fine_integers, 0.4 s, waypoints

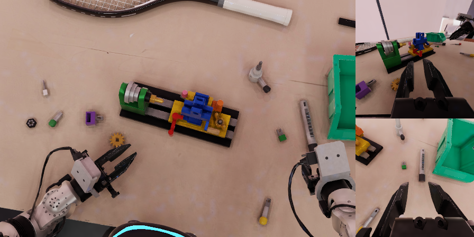R 302 -254 63, 66 21 -72, 40 -91 11, 42. L 236 115 69, 77 -64 4, -64 -77 2, 18. Camera 81 -19 936, 27 6 -96, 22 -98 0
30216,-25364,6309,-27885,-6507,-11522,4150,23567,11519,6930,17854,-6228,18362,1774

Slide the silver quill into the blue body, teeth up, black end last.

31448,-26661,5421,-28086,-5382,-11728,4222,23583,11549,6938,17854,-6230,18370,1792
